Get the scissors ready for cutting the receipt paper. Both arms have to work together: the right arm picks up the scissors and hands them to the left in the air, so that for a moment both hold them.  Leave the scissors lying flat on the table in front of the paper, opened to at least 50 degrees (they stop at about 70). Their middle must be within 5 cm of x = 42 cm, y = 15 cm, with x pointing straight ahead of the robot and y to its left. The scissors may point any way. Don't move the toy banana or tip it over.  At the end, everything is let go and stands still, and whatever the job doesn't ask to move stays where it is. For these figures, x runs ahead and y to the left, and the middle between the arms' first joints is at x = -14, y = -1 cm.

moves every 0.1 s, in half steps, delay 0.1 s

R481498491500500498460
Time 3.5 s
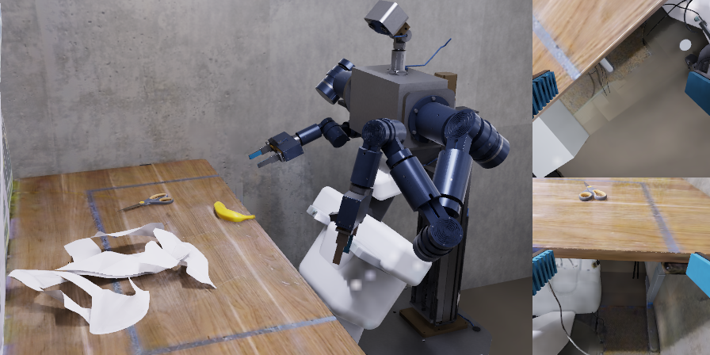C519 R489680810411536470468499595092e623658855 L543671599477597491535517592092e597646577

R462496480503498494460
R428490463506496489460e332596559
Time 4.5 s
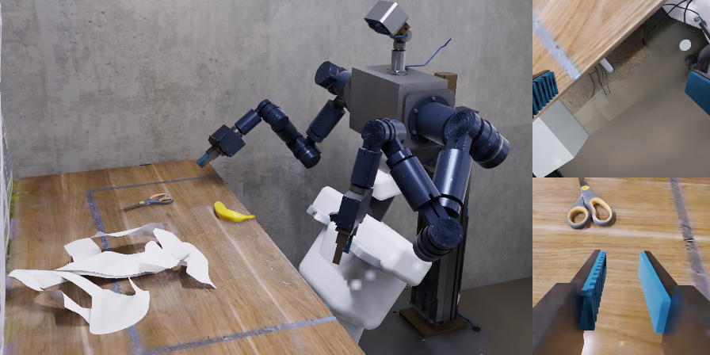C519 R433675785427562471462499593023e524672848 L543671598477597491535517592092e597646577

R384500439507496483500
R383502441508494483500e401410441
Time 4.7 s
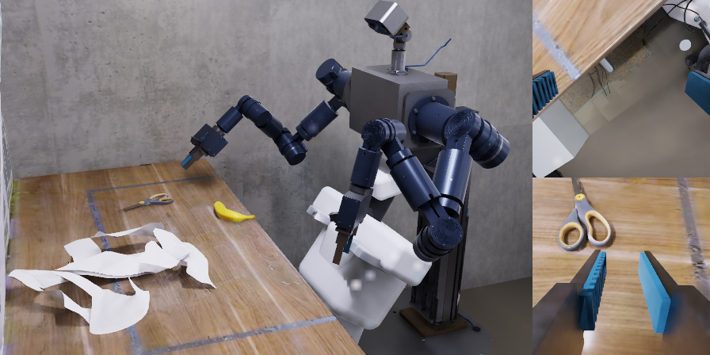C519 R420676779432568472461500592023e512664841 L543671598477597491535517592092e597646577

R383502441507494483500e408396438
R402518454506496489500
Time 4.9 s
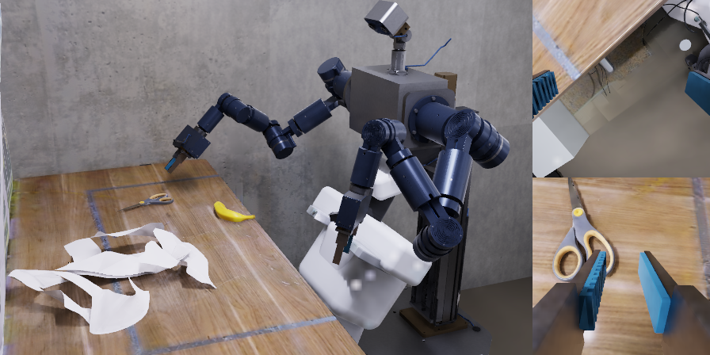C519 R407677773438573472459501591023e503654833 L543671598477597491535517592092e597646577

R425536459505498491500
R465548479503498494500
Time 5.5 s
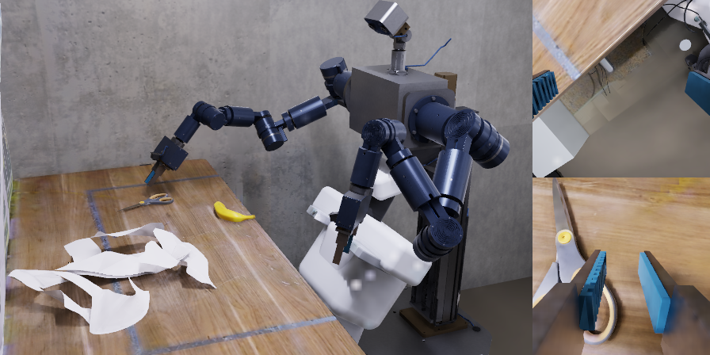C519 R397686767441576472458501591023e498646826 L543671598477597491535517592092e597646577

R502504500
R502504500
R502504498
hold
R514496502502488500500
R526490504502476498500
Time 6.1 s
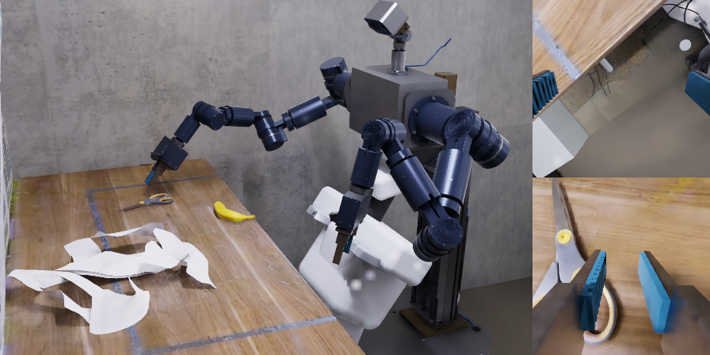C519 R399685767442576470454500589023e498647828 L543671598477597491535517592092e597646577

R533496509500472498500
R537502509500468500500e479414620
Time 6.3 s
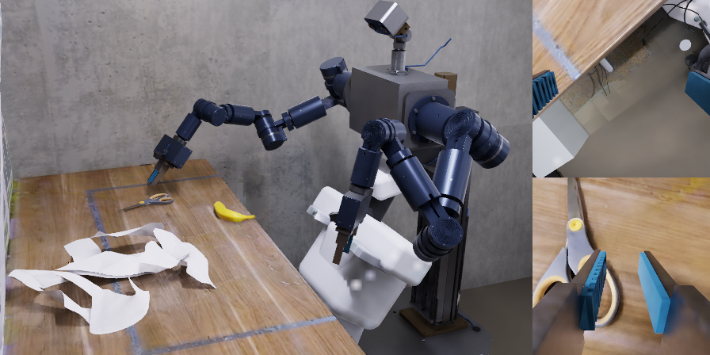C519 R403686767447577464444501583023e497643836 L543671598477597491535517592092e597646577

R518516515502482500500
R500528516
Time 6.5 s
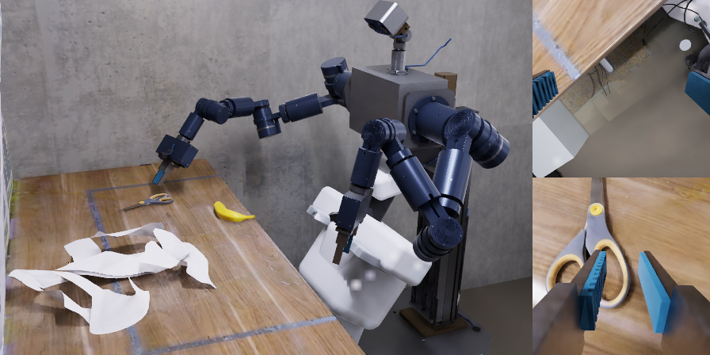C519 R404686769449576460438499579023e496637844 L543671598477597491535517592092e597646577

R500518500
R500504500
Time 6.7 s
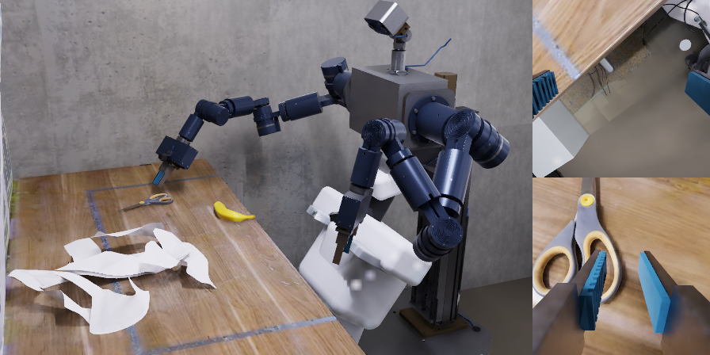C519 R405688769449577460438499578023e496637845 L543671598477597491535517592092e597646577

hold
hold
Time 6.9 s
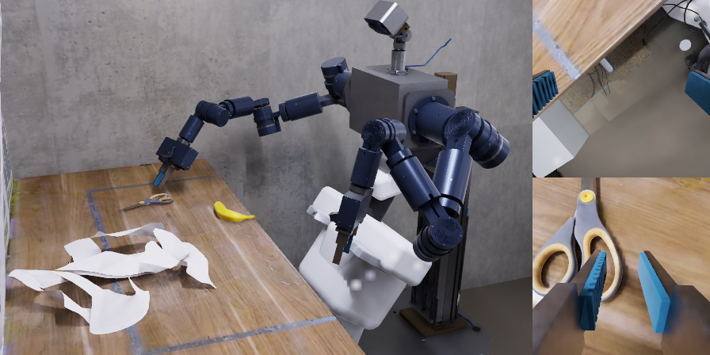C519 R405688769449577460438499578023e496637845 L543671598477597491535517592092e597646577

hold
R495508493
R492516489498502500500
R495530491
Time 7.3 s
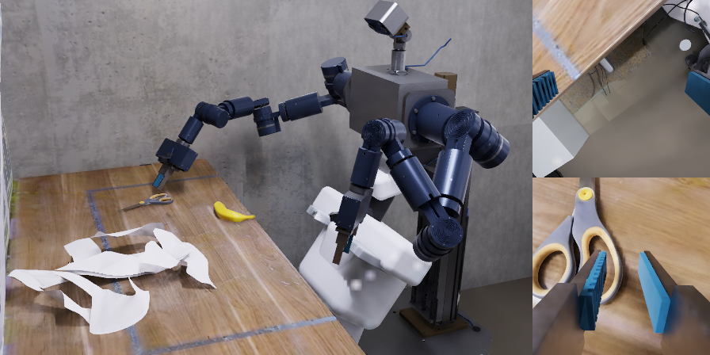C519 R404690768449576460438500579023e496637844 L543671598477597491535517592092e597646577

R498544498
R500526500
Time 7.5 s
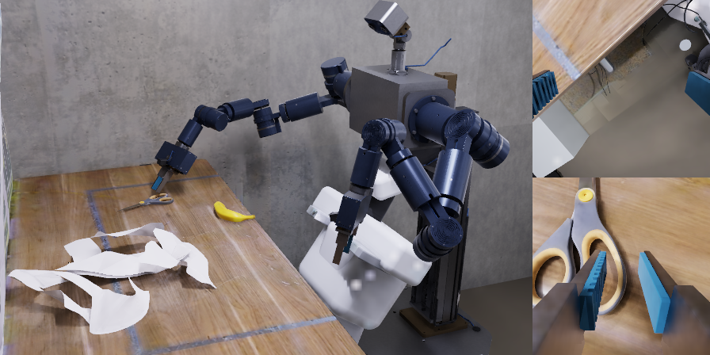C519 R403694767449576460439501579023e496638843 L543671598477597491535517592092e597646577

R500506500
hold
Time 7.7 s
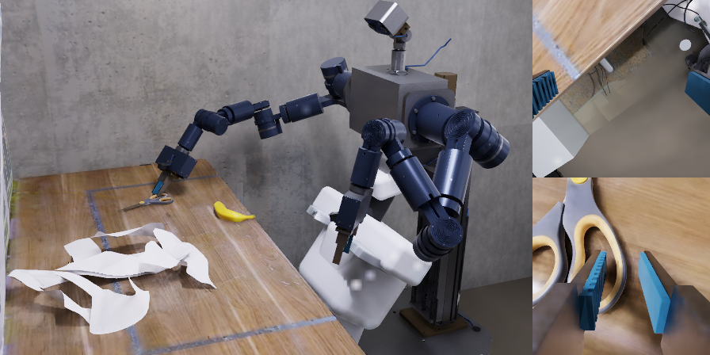C519 R404696768449576460439501579023e496639843 L543671598477597491535517592092e597646577

hold
hold
hold
R500502498
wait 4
R500500500500500500478 L500500500500500500460
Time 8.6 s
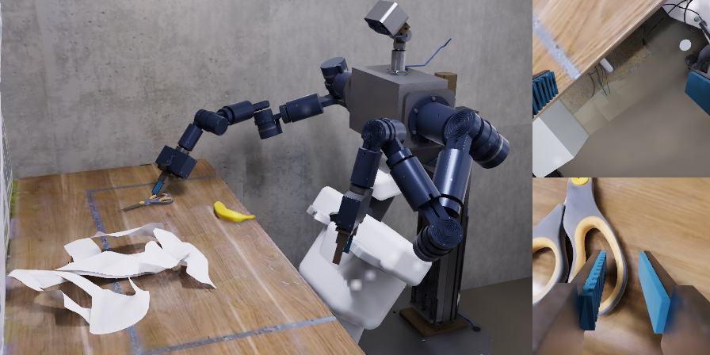C519 R404696767449576460439501579023e496639843 L543671598477597491535517592092e597646577

R500498500500500500478 L500500500500500500460
R500498500500500500494 L500500500500500500473e518472474
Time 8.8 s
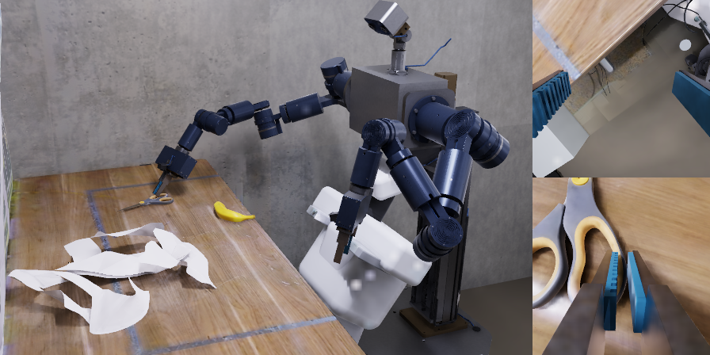C519 R404696767449576460439501579007e496639843 L543671598477597491535517592056e598645576

R500498502500500500494 L500500500500500500490e523462465
R504482503500500500494
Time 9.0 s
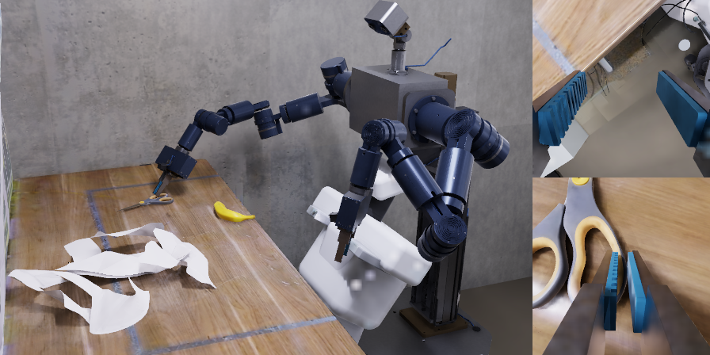C519 R404696767449576460439501579007e496639843 L543672599477597491536517592048e599643575

R508468501
R529452482 Le522460471
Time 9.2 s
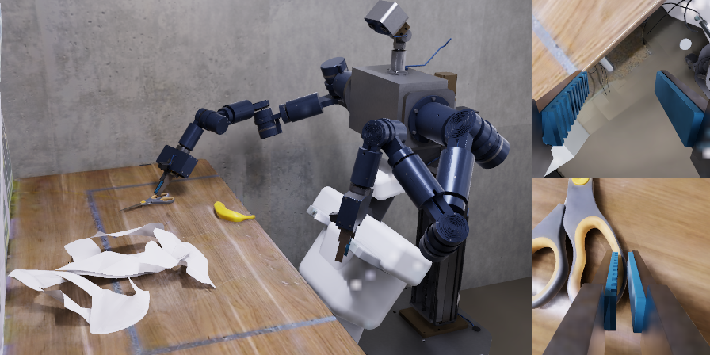C519 R405693767450576460438501579007e496638844 L543672598477597491535517592047e600642573

R550440465500498500494 Le525452463
R569452439500494500494 L494498513504492499500
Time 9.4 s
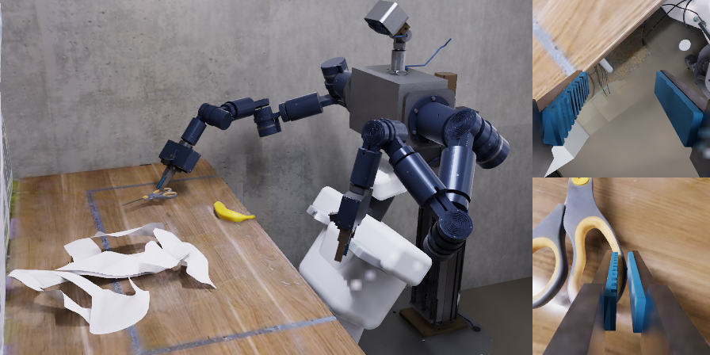C519 R411686762450577459438501578007e496637845 L543671598477597490536518592047e600639572

R584468419500494500494 L483498532508482497500
R590472410502492500494 L472496555513474494500
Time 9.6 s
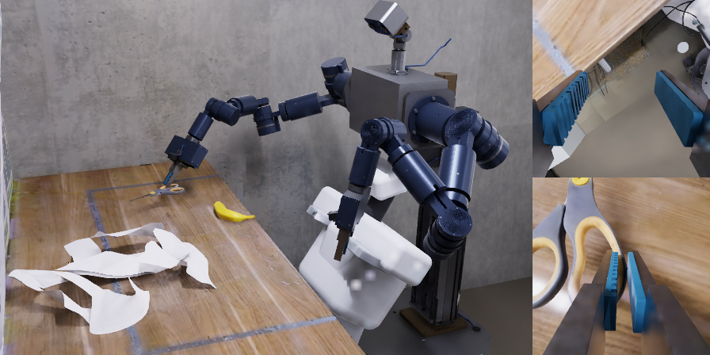C519 R419682755451577458437502578007e495636843 L541671602478597492529514595047e597639573

R590472410502492500494e504532442 L463494572517466492500e443462516
R588480408500494502494e510544429 L459494577519464493500e447456515
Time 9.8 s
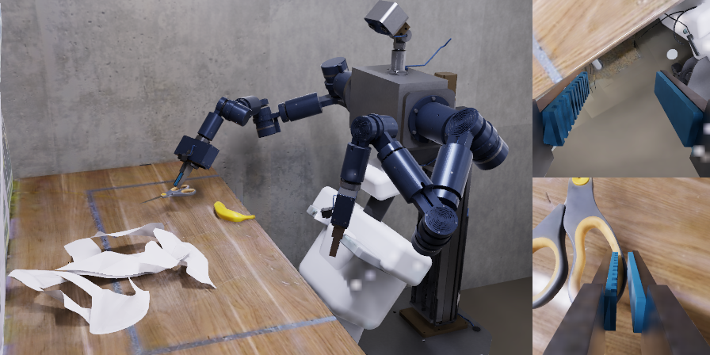C519 R429679745452577458435501576007e495639837 L537671610482598496516507598047e590637576

R593492404500494500494 L459494573519462493500
R591492402500490500494 L461494575519462493500
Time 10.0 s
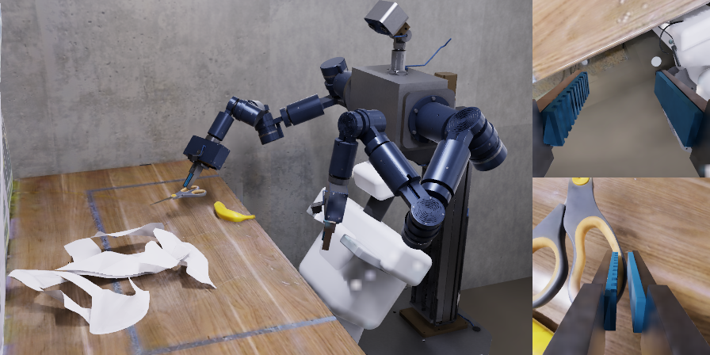C519 R439679734453577457433501575007e496642830 L532670618485599501501499600047e584635580

R589494404500490500494e522532414 L461494575519462495500
R591494404500492500494e532538404 L459496573519462495500e462478527
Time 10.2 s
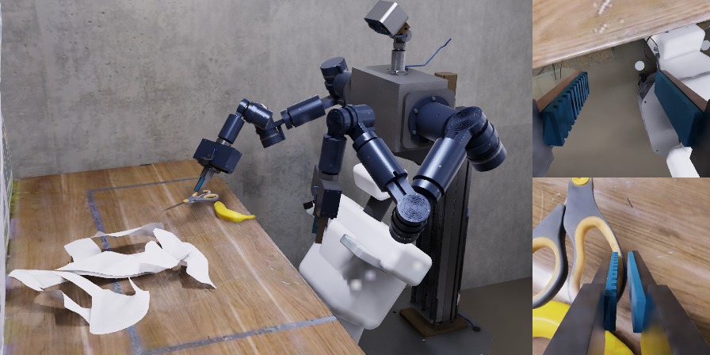C519 R448677724454576455430501572007e498645821 L528669626487599506486492599047e578634585

R595496400500492500494 L459496573519462493500e466478527
R593496402500492500494 L460496571519462493500
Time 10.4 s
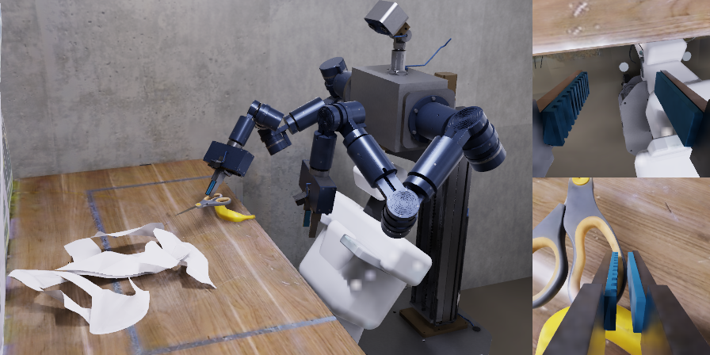C519 R459677713456577454428501570007e501647811 L524668635489599512472486595047e573634590

R591498402500492500494e544516407 L457496573519462493500
R589502402500492500494e556520405 L457496573519460493500
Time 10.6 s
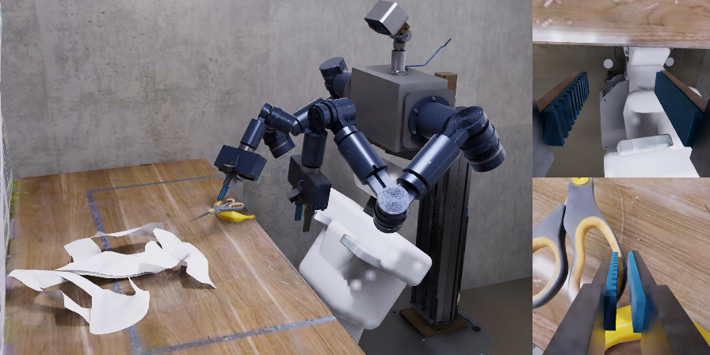C519 R468677702457577452427501568007e505648801 L519668643490598518459480589047e569634595

R593508400500492500494 L458496571517460494500
R584508405500492500494 L461512561513468496500
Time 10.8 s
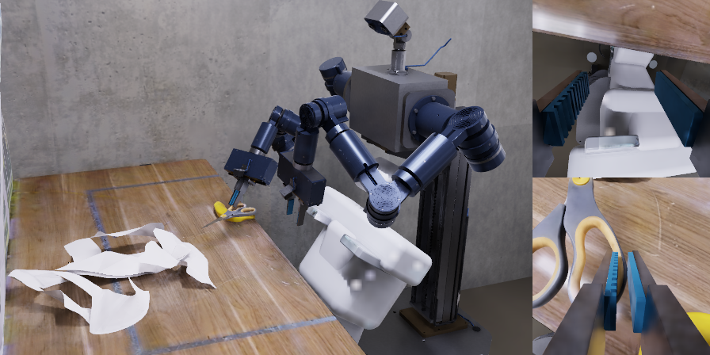C519 R478678692458577452425500566007e510648791 L515667652490597523445475580047e566634601

R579508412500494500494 L462528555510476497500
R557506438e548502446 L473536536506486499500
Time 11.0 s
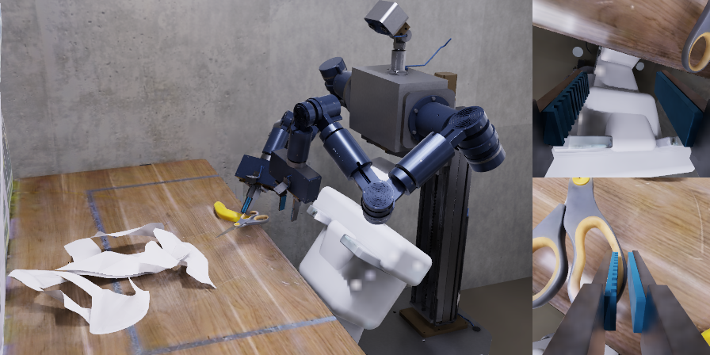C519 R487680682460577451424501564007e516648784 L511669659489596526438473574047e564635605

R536504459500496500494e537506465 L483538518
R519502480 L490522503
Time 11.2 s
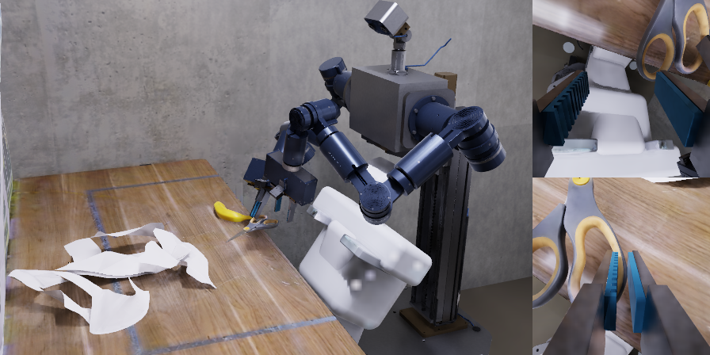C519 R490680677460577451423500563007e519647780 L510673661489596527438472573047e564637607

R505498497 L495508493e503502494
L495506491e503500492
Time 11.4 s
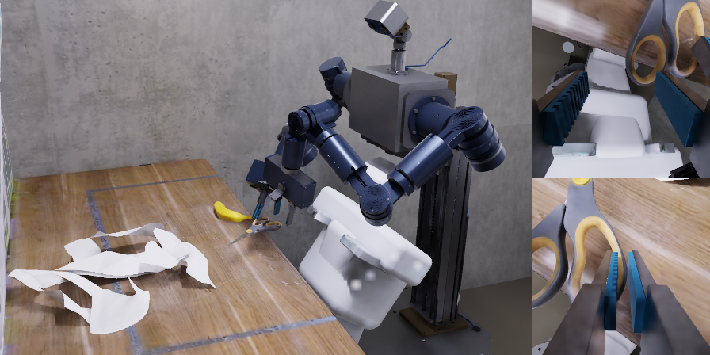C519 R491680677460577450423500563007e520647779 L509673662489596527438472573047e564638608

L495506493
L495504491
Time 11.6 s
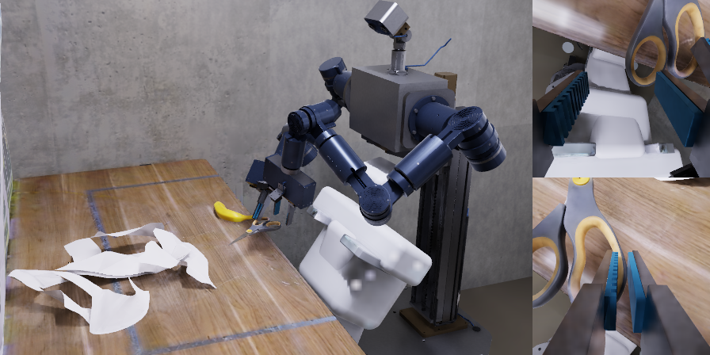C519 R491680677460577450423500563007e520647779 L510673662489596527437472573047e564638608

L495504491
L497502495
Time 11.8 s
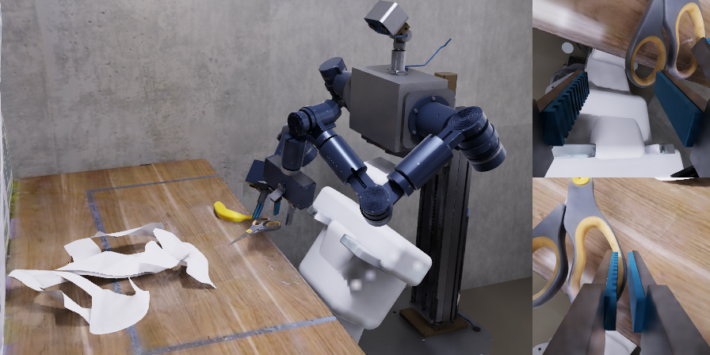C519 R491680677460577450423501563007e520647779 L509674661489596527437472573047e564638607

hold
hold
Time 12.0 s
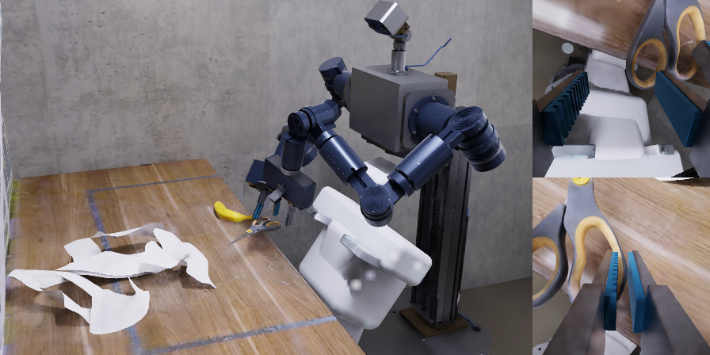C519 R491680677460577450423501563007e520647779 L509674661488596527437472573047e564638607

hold
hold
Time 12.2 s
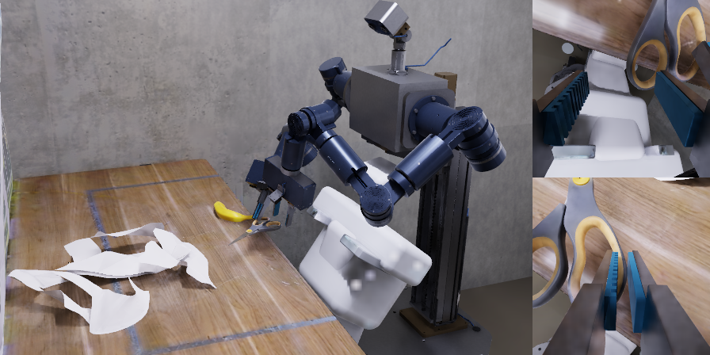C519 R491680677460577450423501563007e520647779 L509674661488596527437472572047e564638607

hold
L496510499
L494520497503500496500
L496524501
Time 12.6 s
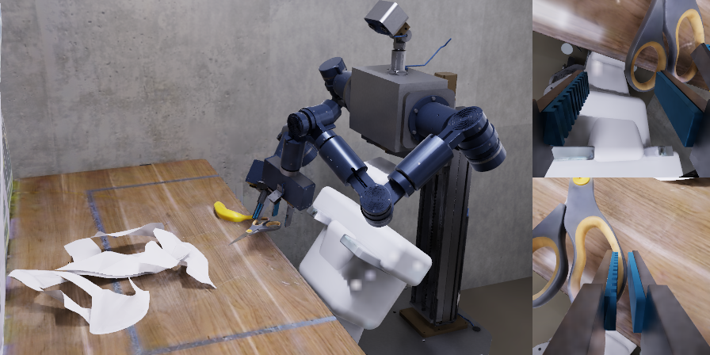C519 R491680677460577450423501563007e520647779 L508676661489596527437472572047e564638607

L497526508
L497516504
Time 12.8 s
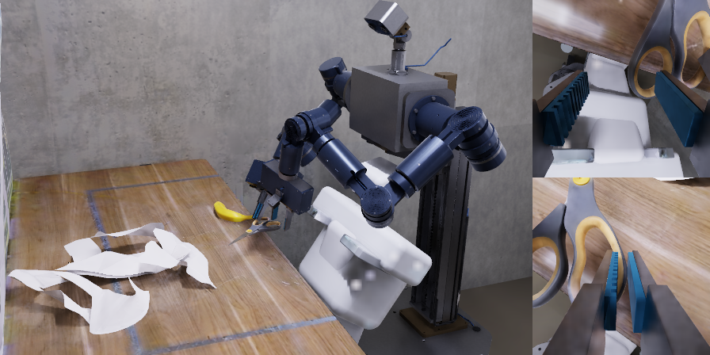C519 R491680677460577450423501563007e520647779 L508678662490596528436472572047e565639607

L500504500
hold
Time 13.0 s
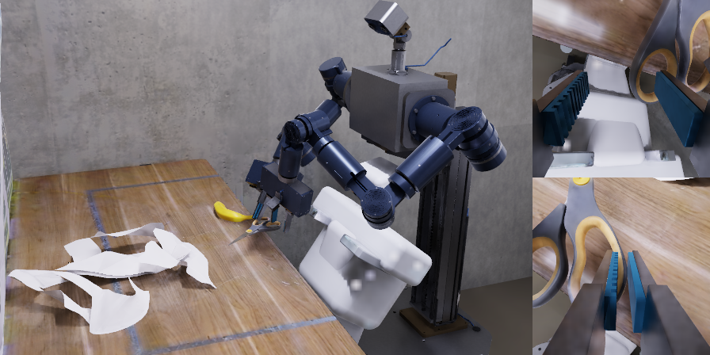C519 R491680677460577450423501563007e520647779 L508679662490596528436472572047e565640607

hold
L499510504500502502500
L499518506
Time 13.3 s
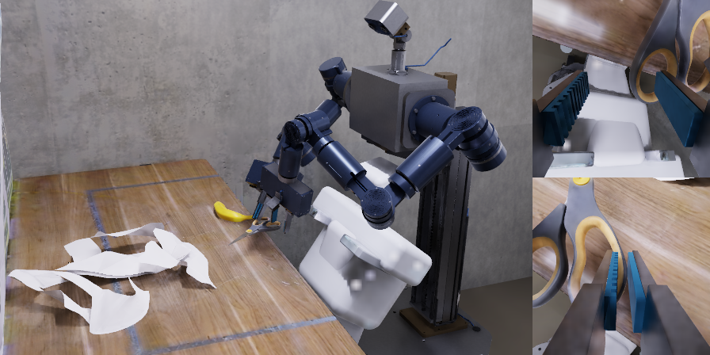C519 R491680677460577450423501563007e520647779 L508680662489596528437472572047e565641607

L499526508
L497530510
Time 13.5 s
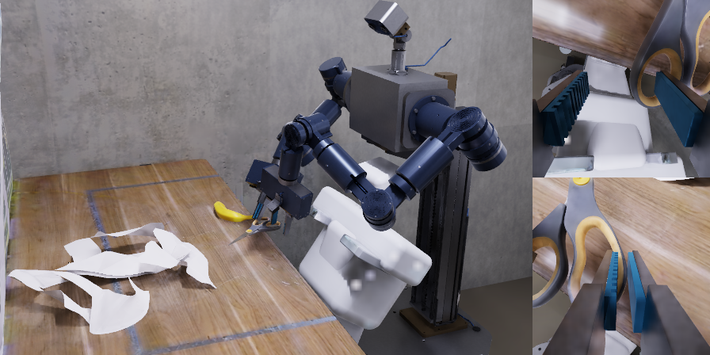C519 R491680677460577450423501563007e520647779 L508682663489595528437472572047e566642608

L503518496498510498500
L507504481494516497500
